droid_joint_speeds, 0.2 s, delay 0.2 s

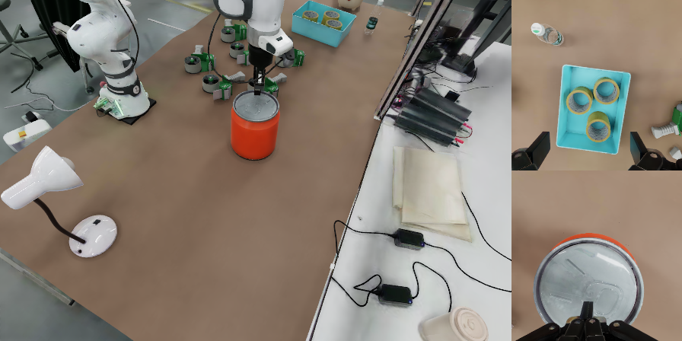R joints 5 3 3 -117 0 119 -19, 550 -450 269, 0 0 -100, 46 -89 0, 0. L joints 9 10 -7 -80 2 89 -1, 599 562 452, -1 0 -100, 6 -100 -1, 88. Camera 850 -1141 863, -22 54 -81, 89 45 6

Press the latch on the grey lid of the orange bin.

[0.00, 0.00, 0.00, 0.00, 0.00, 0.01, 0.00, 1.00, 0.00, 0.00, 0.00, 0.00, 0.00, 0.00, 0.00, 0.00]
